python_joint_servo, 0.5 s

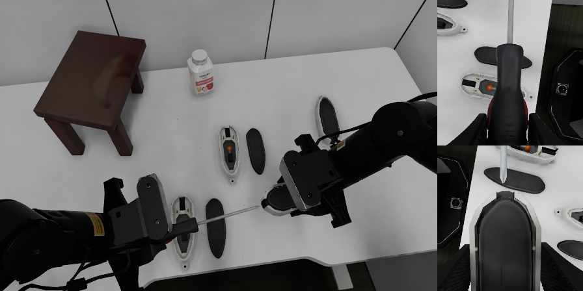R joints 24 80 -57 25 61 -88, 220 -115 192, 4 42 -90, 97 19 13, 49. L joints -40 63 -45 -13 50 49, 176 112 200, 21 -43 -88, -97 -18 -14, 32. Camera 29 29 693, 52 -6 -86, -11 -99 0
right.servo_j([0.418, 1.402, -0.989, 0.428, 1.072, -1.539])
right.gripper.move(0.049)
left.servo_j([-0.703, 1.105, -0.792, -0.231, 0.876, 0.852])
left.gripper.move(0.032)

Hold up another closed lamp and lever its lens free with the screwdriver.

right.servo_j([0.460, 1.402, -0.989, 0.428, 1.071, -1.536])
right.gripper.move(0.036)
left.servo_j([-0.717, 1.107, -0.796, -0.232, 0.880, 0.854])
left.gripper.move(0.018)
